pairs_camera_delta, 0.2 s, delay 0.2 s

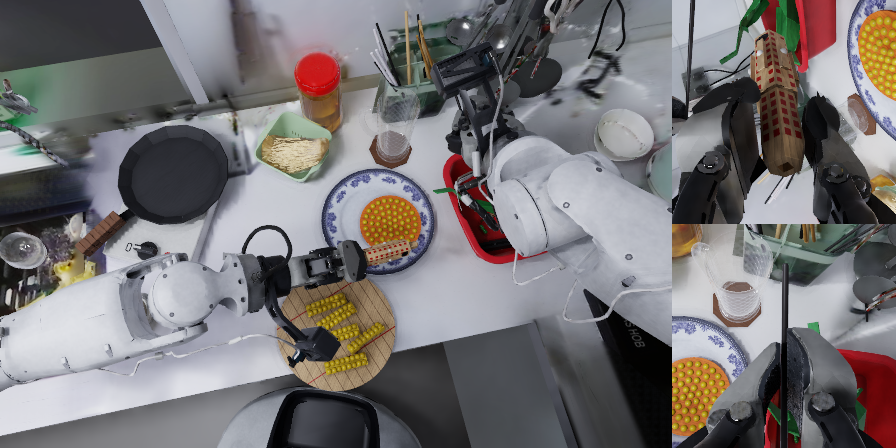R 181 -154 632, -14 -56 82, 92 -38 -10, 3. L 26 57 665, 88 -12 46, -42 27 87, 22. Camera 841, 0 -33 -95

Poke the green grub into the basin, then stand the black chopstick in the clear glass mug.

R: position x=-79 y=-81 z=+5 rotation rx=+23.8 ry=-1.2 rz=+0.1 grip=-3 | L: position x=-113 y=+9 z=-31 rotation rx=-3.4 ry=-9.1 rz=+5.5 grip=-22
